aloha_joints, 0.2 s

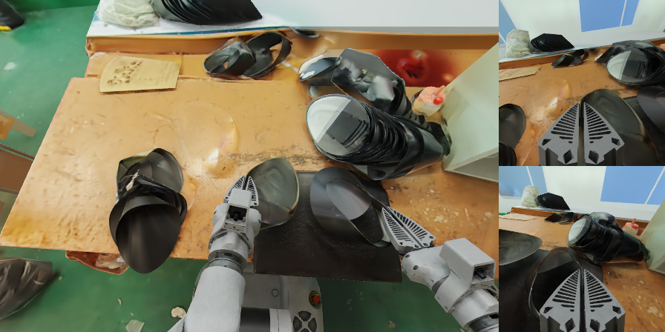R joints -92 -17 30 -144 16 -50 26, 432 -334 116, 80 17 -58, 24 -97 4, 6. L joints 65 -5 32 -141 5 77 24, 495 38 137, 80 -5 -60, -14 -99 -10, 8. Camera 334 -4 668, 36 6 -93, 6 -100 -4
[1.140, -0.088, 0.560, -2.470, 0.086, 1.338, 0.413, 0.06, -1.597, -0.301, 0.530, -2.509, 0.283, -0.875, 0.453, 0.05]

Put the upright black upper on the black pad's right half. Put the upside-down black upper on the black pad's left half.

[1.237, -0.102, 0.695, -2.460, 0.126, 1.272, 0.504, 0.00, -1.738, -0.184, 0.621, -2.536, 0.294, -0.783, 0.461, 0.00]
